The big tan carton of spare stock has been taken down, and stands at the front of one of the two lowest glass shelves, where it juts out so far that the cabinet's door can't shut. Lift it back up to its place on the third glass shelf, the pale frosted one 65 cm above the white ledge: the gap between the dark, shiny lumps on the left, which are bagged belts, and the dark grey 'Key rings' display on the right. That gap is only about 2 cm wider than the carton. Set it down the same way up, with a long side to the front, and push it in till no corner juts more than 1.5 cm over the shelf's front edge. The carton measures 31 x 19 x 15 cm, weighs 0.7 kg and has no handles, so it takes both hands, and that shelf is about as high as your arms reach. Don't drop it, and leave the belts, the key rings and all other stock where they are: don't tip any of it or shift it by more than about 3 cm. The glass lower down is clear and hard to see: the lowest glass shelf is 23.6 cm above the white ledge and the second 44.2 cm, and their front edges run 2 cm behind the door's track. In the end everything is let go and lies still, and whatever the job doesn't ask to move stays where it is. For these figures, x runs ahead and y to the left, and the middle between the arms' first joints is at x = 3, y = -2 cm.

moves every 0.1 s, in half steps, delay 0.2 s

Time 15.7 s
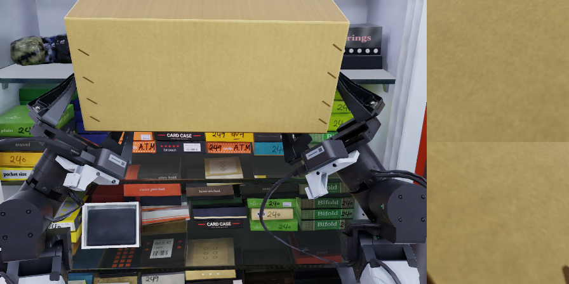C520 R533531395442423526564437455093 L466530394552422534563562546093

R483494541474494488500 L514492540475506512500
R482504543474492488500 L512500541473506512500
R483514541476492487500 L513512538475506512500
R483518534481492487500 L513516534479506512500
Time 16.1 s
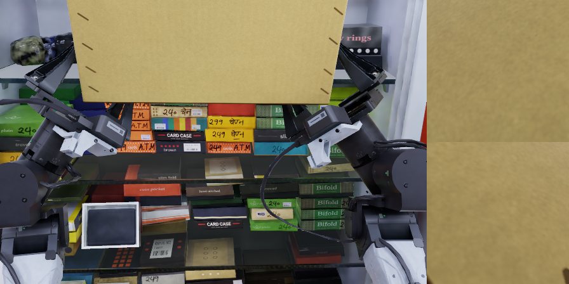C520 R533524397442425531564434460093 L466523396552424538563565543093

R483520525487494486500 L512520527483506510500
R484520518490494487500 L515520517487506510500
R483518512494494487500 L513516509492504510500
R485516507497494488500 L513514505494504511500
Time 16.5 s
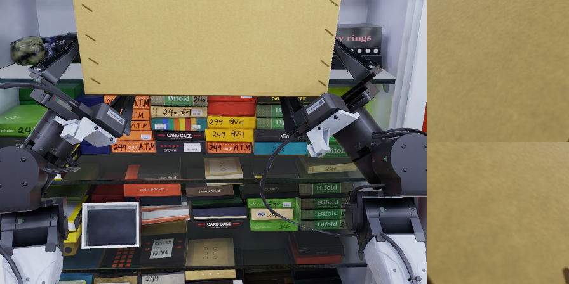C520 R533524401441428537564431466093 L466523400553427543563568537093

R486514502499494489500 L513512500496504511500
R485514500501494488500 L513512500498504510500
R486514502501494488500 L513512500498504510500
R485514500501494488500 L513512500498504510500
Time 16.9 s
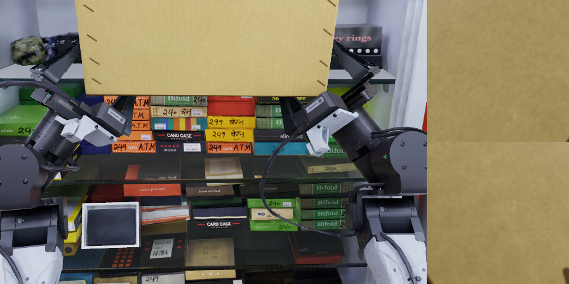C520 R533524402441429538564430467093 L466523401553428545563568536093

R485514500501494488500 L513512500498504510500
R485514500501494488500 L513512500498504510500
R485514500501494488500 L513512500498504510500
R485514500501494488500 L513512500498504510500
R485514500501494488500 L513512500498504510500
R485514500501494488500 L513512500498504510500
R486514502499494489500 L514512502496506511500
R486514504499496489500 L515512504496506511500
R490514511495498489500 L518512511496506511500
R493514519491502491500 L522512519496506511500
R501514530486506493500 L528512531494508511500
R506514541481510493500 L533514542493506514500
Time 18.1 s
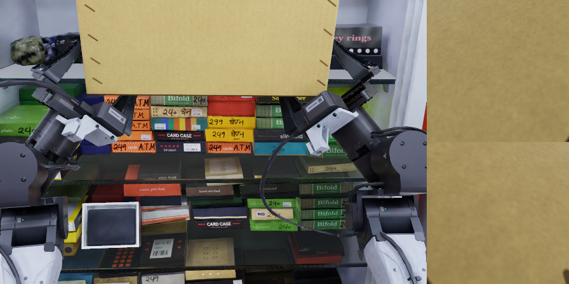C520 R533524403442429539564430468093 L467523402553428544564568535093

R512518556478514495500 L538518559493506514500
R516522574473516495500 L542522577491506515500
R518526593472518495500 L544526596489506514500
R519528604473518495500 L544528614489504514500
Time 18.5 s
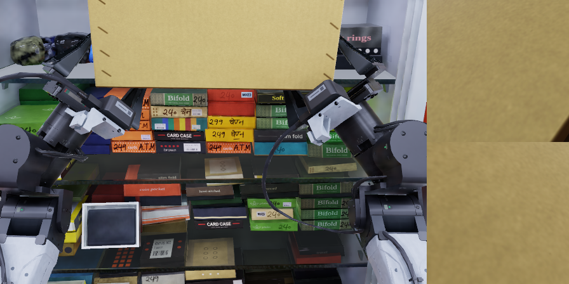C520 R536523406447430548565430469093 L470522405555428542565569533093

R513528606477516493500 L537532624485502511500
R508526593482514490500 L531532620486500508500
R499516560491508489500 L522528591490500507500
R493510534497504488500 L514524568489496505500
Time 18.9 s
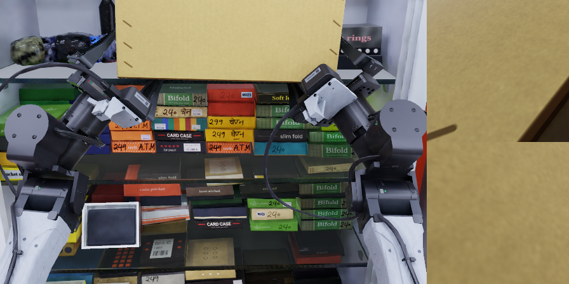C520 R540526423456437564565428475094 L474523418558431543563572529093

R488512523496502491500 L512526554486496504500
R487514524494500492500 L510530555482496504500
R487514524496500491500 L509532558482496504500
R487518524491498491500 L509536562477496502500
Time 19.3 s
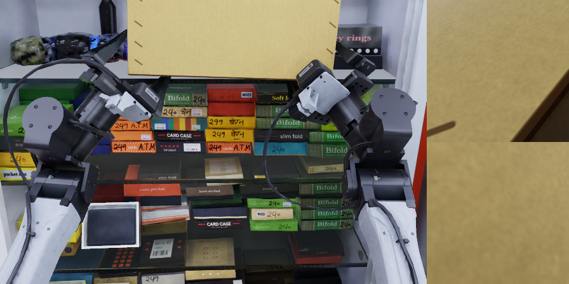C520 R542528431459442570563426476093 L476524425558432545562573528093

R486522522490496492500 L508540567470494503500
R485522520490496492500 L509542564470496503500
R486524522486496493500 L508544567468496502500
R484526523483494492500 L509548568464496503500
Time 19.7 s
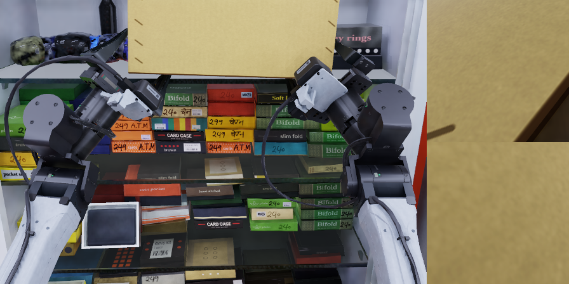C520 R542528432460444573562425476093 L475523426557433548562573528093

R487526524481494493500 L511550567461496502500
R488528526479494492500 L513552567460498503500
R488530527477494493500 L513554567459498506500
R487532530475494494500 L514558568457500507500
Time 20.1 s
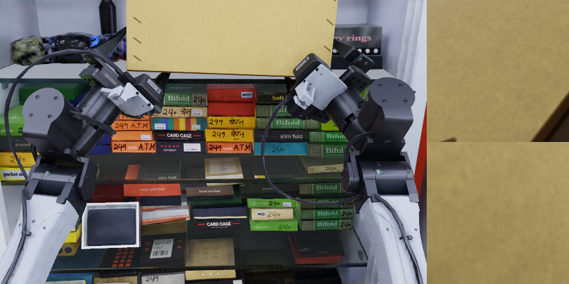C520 R541527432460447575562424479093 L475523427555435553563573525093

R488534532475494494500 L515558570457500507500
R489536534474494496500 L515560570457500507500
R490536535474494496500 L517562571459502506500
R491538537472494497500 L517564571457502507500
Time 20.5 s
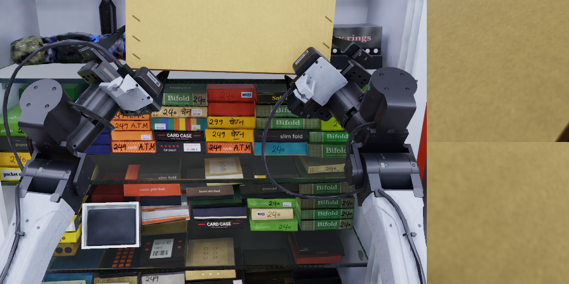C520 R541527432460452578561422484093 L474522428553439558563575521093

R492538539472494497500 L519564570457502507500
R492540541472494497500 L519564570457504507500
R492542541474494496500 L520566572460504505500
R492542541477494497500 L520566572463504506500
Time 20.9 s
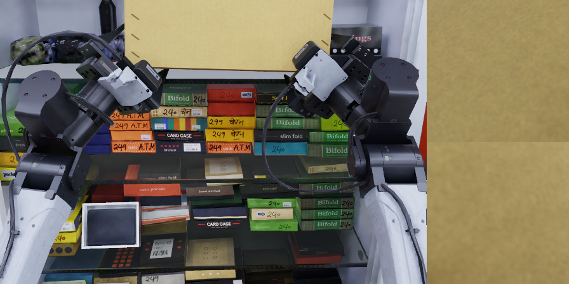C520 R541526432459457581561422489093 L474522428553443563563576516093

R492544541479494497500 L520566572466504507500
R495542542481496498500 L521566570468504506500
R495542542481496498500 L521566570468504508500
R494540540484496499500 L523564569470504507500
